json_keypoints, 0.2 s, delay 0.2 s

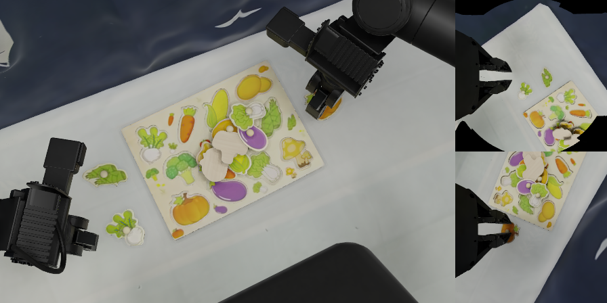R 387 -246 25, -1 1 -100, 49 -87 -1, 25. L 303 226 75, 0 0 -100, -50 -86 0, 25. Camera 141 32 1088, 20 -8 -98, -36 -93 0
{"right": {"points": [388.0, -247.4, 144.8, 375.9, -226.3, 25.2, 398.1, -265.9, 24.5]}, "left": {"points": [303.1, 225.6, 194.6, 291.6, 206.7, 74.6, 314.1, 245.3, 74.7]}}

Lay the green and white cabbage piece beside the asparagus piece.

{"right": {"points": [341.6, -210.2, 189.9, 330.2, -190.6, 69.8, 353.1, -231.0, 70.0]}, "left": {"points": [302.8, 225.6, 194.7, 291.2, 206.2, 74.7, 314.2, 245.6, 74.8]}}
